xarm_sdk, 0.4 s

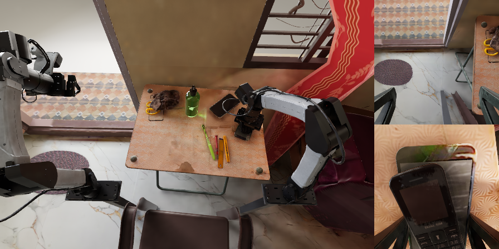R 304 -256 26, 6 -10 -99, -44 -90 6, 70. L 275 450 308, 49 2 -87, 1 -100 -1, 98. Camera -140 31 835, 48 -1 -88, 2 -100 2
right.set_servo_cartesian([303.9, -256.2, 25.6, 176.5, -5.4, -25.7])
right.set_gripper_position(604)
left.set_servo_cartesian([275.2, 449.6, 308.1, -179.1, -29.1, 0.1])
left.set_gripper_position(850)

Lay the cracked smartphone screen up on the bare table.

right.set_servo_cartesian([309.8, -252.5, 21.9, 179.4, -6.8, -26.0])
right.set_gripper_position(506)
